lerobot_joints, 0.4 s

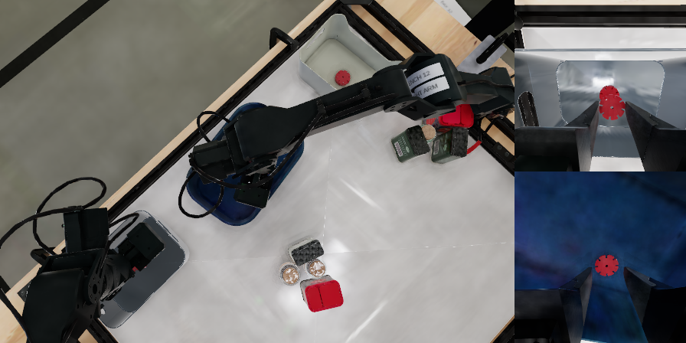R joints -28 143 125 -75 -1 32, 219 -43 30, -3 -2 -100, 50 -87 0, 36. L joints 53 100 67 -55 -3 -36, 259 279 60, 7 1 -100, 0 -100 -1, 30. Camera 140 48 755, 11 -10 -99, -70 -72 -1
{"right_j1.pos": -27.7, "right_j2.pos": 142.5, "right_j3.pos": 125.0, "right_j4.pos": -75.1, "right_j5.pos": -0.5, "right_j6.pos": 32.0, "right_grip.pos": 46, "left_j1.pos": 53.4, "left_j2.pos": 100.4, "left_j3.pos": 67.5, "left_j4.pos": -54.6, "left_j5.pos": -3.4, "left_j6.pos": -36.5, "left_grip.pos": 38}

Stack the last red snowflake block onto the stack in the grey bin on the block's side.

{"right_j1.pos": -27.6, "right_j2.pos": 143.1, "right_j3.pos": 122.2, "right_j4.pos": -71.8, "right_j5.pos": -0.5, "right_j6.pos": 32.3, "right_grip.pos": 46, "left_j1.pos": 53.5, "left_j2.pos": 102.8, "left_j3.pos": 63.9, "left_j4.pos": -48.6, "left_j5.pos": -3.4, "left_j6.pos": -36.7, "left_grip.pos": 24}
